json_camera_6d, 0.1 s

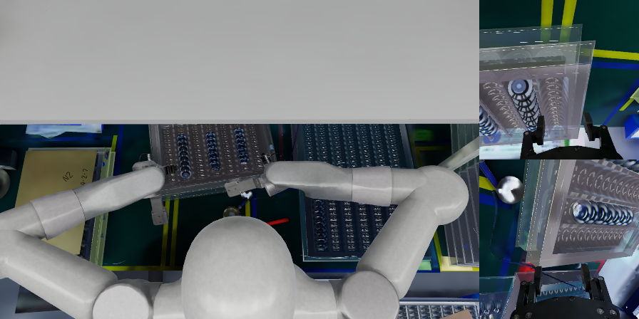R 88 23 1148, -5 -9 99, -42 -90 -10, 52. L -244 31 1155, -5 -7 100, -99 14 -4, 52. Camera 1222, -1 -33 -94
{"right": {"position": [0.088, 0.023, 1.148], "rotation": [-0.908, 0.420, -0.010, -0.416, -0.903, -0.105], "gripper": 0.052}, "left": {"position": [-0.244, 0.031, 1.155], "rotation": [0.136, 0.988, 0.078, -0.989, 0.140, -0.039], "gripper": 0.052}}

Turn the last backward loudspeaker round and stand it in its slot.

{"right": {"position": [0.088, 0.031, 1.153], "rotation": [-0.983, 0.174, -0.067, -0.169, -0.983, -0.072], "gripper": 0.052}, "left": {"position": [-0.244, 0.031, 1.155], "rotation": [0.137, 0.988, 0.078, -0.989, 0.140, -0.040], "gripper": 0.052}}
